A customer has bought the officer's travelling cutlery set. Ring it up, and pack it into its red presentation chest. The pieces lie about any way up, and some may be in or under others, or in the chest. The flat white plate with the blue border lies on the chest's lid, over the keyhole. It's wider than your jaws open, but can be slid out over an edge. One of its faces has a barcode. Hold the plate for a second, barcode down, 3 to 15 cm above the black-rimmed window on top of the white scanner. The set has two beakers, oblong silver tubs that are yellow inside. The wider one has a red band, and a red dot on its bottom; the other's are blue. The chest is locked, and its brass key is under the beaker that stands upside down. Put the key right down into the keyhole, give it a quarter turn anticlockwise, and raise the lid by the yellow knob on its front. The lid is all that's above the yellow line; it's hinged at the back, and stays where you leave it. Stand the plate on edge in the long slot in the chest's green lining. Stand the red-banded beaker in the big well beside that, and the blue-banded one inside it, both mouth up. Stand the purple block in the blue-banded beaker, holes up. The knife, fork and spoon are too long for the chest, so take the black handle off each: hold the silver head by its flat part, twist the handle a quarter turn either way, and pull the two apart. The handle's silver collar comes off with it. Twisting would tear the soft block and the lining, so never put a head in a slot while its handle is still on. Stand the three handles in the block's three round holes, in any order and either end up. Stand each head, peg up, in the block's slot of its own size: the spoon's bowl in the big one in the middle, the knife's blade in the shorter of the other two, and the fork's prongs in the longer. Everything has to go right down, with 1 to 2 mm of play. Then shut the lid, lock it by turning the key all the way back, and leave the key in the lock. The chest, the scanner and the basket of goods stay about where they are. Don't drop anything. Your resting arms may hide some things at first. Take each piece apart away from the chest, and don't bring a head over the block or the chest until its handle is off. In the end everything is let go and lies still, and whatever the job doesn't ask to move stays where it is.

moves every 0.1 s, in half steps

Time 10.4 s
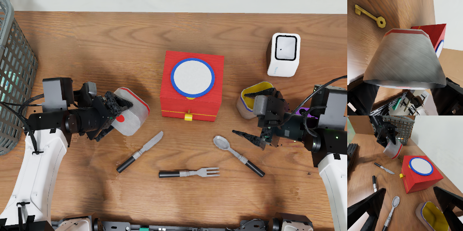C570 R541667315418545536529479593092 L470685322562568539561427531083

R447434518537430477500 L587454453597582505490
R458444520537442483500 L587456453597580505490
R466454518534454488500 L586458451597580507490
R478468514528470492500 L587460449595580506490
R487478513522482497500 L585460448596578509490
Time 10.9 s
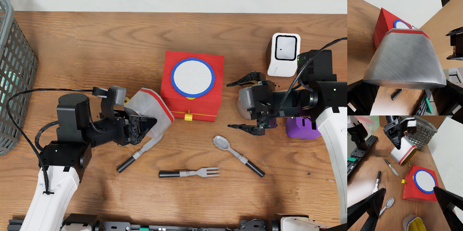C570 R535660316415550516498467594092 L487675316577545544563439452083

R493484508515492499500 L583462454596578509490
R494486506510494501500 L582464458597578512490
R494486504506496502500 L583468473600574510490
R494486506506496502500 L585474486602572509490
R494486506 L583486509599564508490
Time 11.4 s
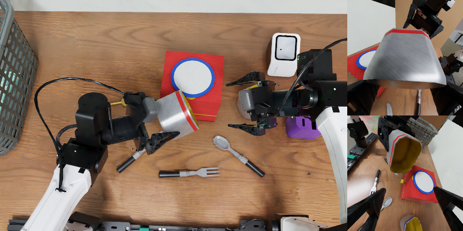C570 R535660317415551516496464593092 L504667313592526530532493406083

R494486504 L582490527595556505490
R494486504 L570482538584546501490
R494486504 L555482537570536498490
R494486506 L533486522547526499490
R494486506 L517490506528518499490
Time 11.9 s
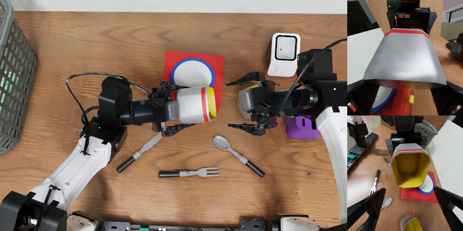C570 R535660317415551516495463593092 L514666320597518519512535407083

R494486504 L509490497515514499490
R494488504 L509490499511512497490
R494488504 L509490499509510499490
R494488504 L508492501507510498490
R494488504 L506492500507510498490
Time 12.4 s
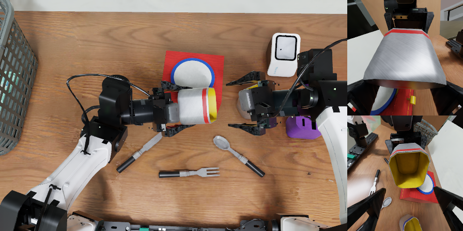C570 R535660317415551516495463593092 L515666320597517518510538408083

R494488504 L506492500505510497490
R494488504 L506494500505508497490
R495492503 L506494500505508497490
R495494503 L506494500505508497490
R497496501 L506494500504508499490
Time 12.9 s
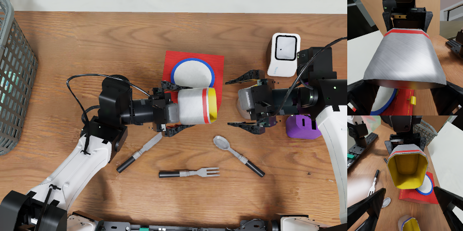C570 R535659317415550516495462592092 L515665320597517518510538408083

R497496501 L506496500504508499490
R498496499 L506494500505508497490
R498496499 L506492502505508497490
R498496499 L506494502505508497490
R498496499 L506494500505508497490
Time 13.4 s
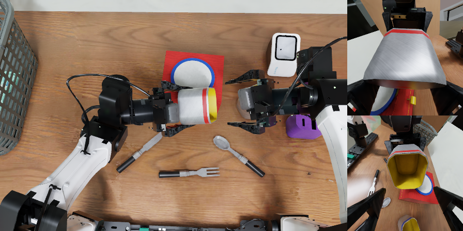C570 R535659317415550516494462592092 L515665320597517518510538408083

R498496499 L506496500504508499490
R498496499 L506496500504508499490
L506494500504508499490
L506494502505508497490
L506494502505508497490
L506494500505508497490
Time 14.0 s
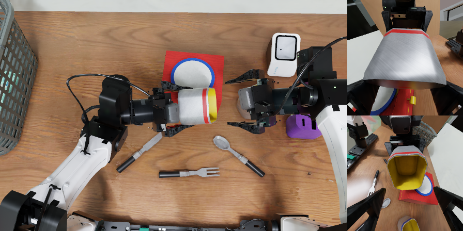C570 R534658317415550516495462592092 L515665320597517517510538408083

L506494500505508497490
L506494500505508497490
L506496500504508499490
L506496500504508499490
R494512494498500499500 L506494500505508497490
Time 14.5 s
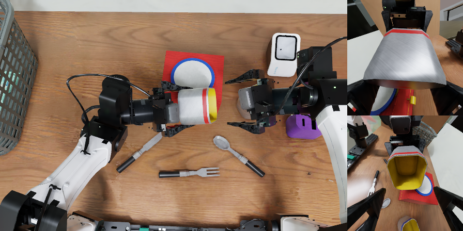C570 R534658317414549515494462592092 L515666320597517517510538408083

R487524487496500501500 L506494502505508497490
R484528486 L506494500505508497490
R483528482493504502500 L506496500503508499490
R482520485497504503500 L506496500503508499490
R484518486495504503500 L506496500504508499490
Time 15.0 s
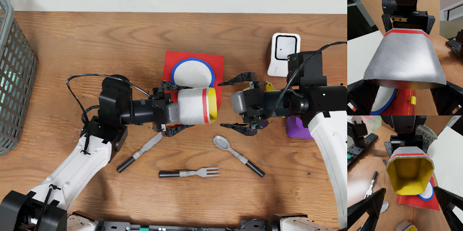C570 R530661317413548516494459591092 L515665320597517518510538408083

R483522488492504499500 L506494500505508497490
R482526490492504499500 L506494500505508497490
R484528492492506497500 L506494500505508497490
R485530493492506497500 L506496500503508499490
R485530493491506497500 L506496500503508499490
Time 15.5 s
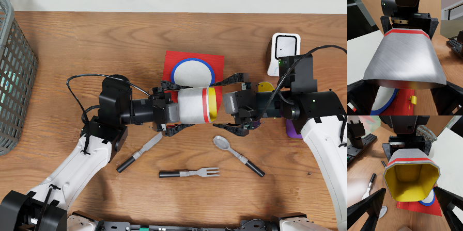C570 R526662318413546517495458590092 L515666321597517519511538408083

R482534492491504497500 L507494498503510497490
R483530488491502497500 L508492494505512497490
R487516489492500497500 L511490491505514497490
R487502494496498499500 L513488487506516496490
R487500494 L513486487506516496490
